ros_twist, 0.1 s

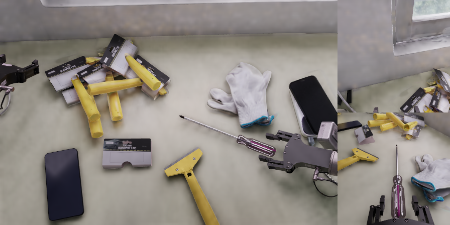R 367 -224 30, 42 82 -39, 89 -45 1, 51. L 569 339 142, 80 -19 -57, -24 -97 -1, 71. Camera 115 30 837, 41 -3 -91, -7 -100 0

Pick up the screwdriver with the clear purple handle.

right_twist: {linear: {x: 0.002, y: -0.002, z: -0.018}, angular: {x: -0.03, y: 0.01, z: 0.02}}
right_gripper: {position: 0.050}
left_twist: {linear: {x: 0.000, y: 0.000, z: 0.000}, angular: {x: 0.00, y: 0.00, z: 0.00}}
left_gripper: {position: 0.071}
